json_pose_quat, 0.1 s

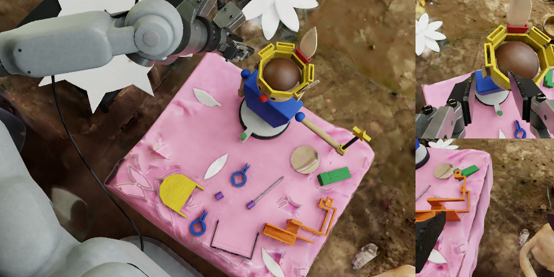R 292 -327 250, 76 23 -61, 28 -96 -2, 100. L 547 214 413, 56 -26 -79, -20 -96 18, 34. Camera 158 -1 1275, 20 16 -97, 64 -77 0
{"right": {"position": [0.292, -0.327, 0.250], "rotation": [0.073, -0.889, -0.121, -0.435], "gripper": 0.100}, "left": {"position": [0.547, 0.214, 0.413], "rotation": [0.115, 0.943, -0.067, 0.306], "gripper": 0.034}}

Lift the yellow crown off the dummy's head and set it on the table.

{"left": {"position": [0.548, 0.215, 0.413], "rotation": [0.114, 0.943, -0.066, 0.305], "gripper": 0.033}}
